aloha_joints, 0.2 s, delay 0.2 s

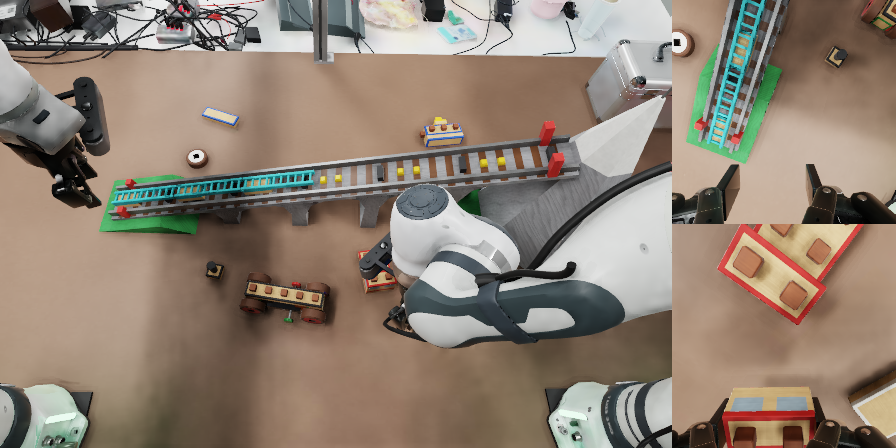R joints 65 8 -7 -145 8 139 5, 198 -191 54, -19 -17 -97, 71 -70 -2, 64. L joints -6 -28 -14 -150 -7 122 55, 362 399 252, 0 0 -100, -94 -35 0, 57. Camera -1 -5 847, 45 -3 -89, 0 -100 3
[-0.109, -0.496, -0.238, -2.613, -0.125, 2.132, 0.968, 0.65, 1.141, 0.146, -0.126, -2.533, 0.142, 2.420, 0.096, 0.73]

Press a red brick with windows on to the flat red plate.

[-0.109, -0.496, -0.238, -2.613, -0.125, 2.133, 0.968, 0.65, 1.149, 0.070, -0.112, -2.418, -0.123, 2.231, -0.284, 0.27]
